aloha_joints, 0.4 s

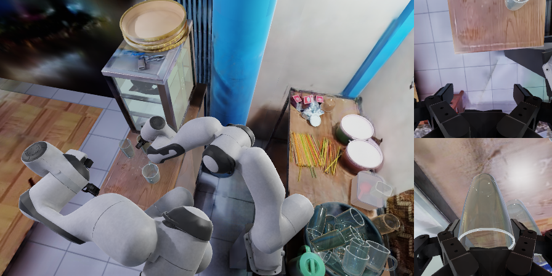R joints 40 49 16 -91 -18 167 135, 469 440 107, 23 45 -87, -89 46 0, 69. L joints 45 -46 26 -153 19 110 27, 91 538 335, 2 2 -100, -26 -97 -2, 85. Camera -199 47 1207, 54 3 -84, 5 -100 0
[0.791, -0.797, 0.450, -2.662, 0.328, 1.927, 0.478, 1.00, 0.693, 0.855, 0.277, -1.580, -0.307, 2.918, 2.362, 0.81]

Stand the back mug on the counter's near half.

[0.791, -0.797, 0.450, -2.662, 0.328, 1.927, 0.478, 1.00, 0.679, 0.813, 0.289, -1.612, -0.303, 2.907, 2.360, 0.97]
